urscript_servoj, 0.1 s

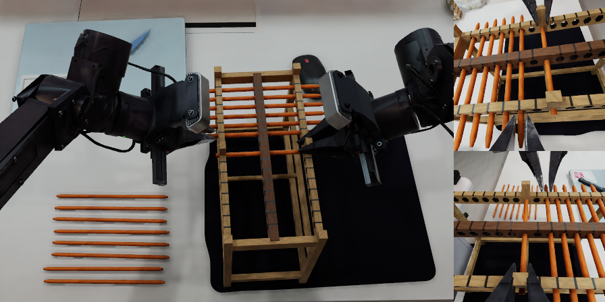R joints 2 108 95 -72 -59 -85, 360 -135 201, -2 86 -51, 100 1 -1, 12. L joints -23 108 92 -38 45 58, 391 8 190, 10 -81 -58, -99 0 -17, 11. Camera 0 2 830, 49 -3 -87, -6 -100 1
servoj([0.0353, 1.8776, 1.6536, -1.2583, -1.0338, -1.4861]) # right
rq_move(220) # right
servoj([-0.4026, 1.8801, 1.6046, -0.6549, 0.7826, 1.0042]) # left
rq_move(221) # left

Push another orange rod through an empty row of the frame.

rq_move(255) # right
servoj([-0.3894, 1.8724, 1.5976, -0.6674, 0.7887, 1.0213]) # left
rq_move(222) # left
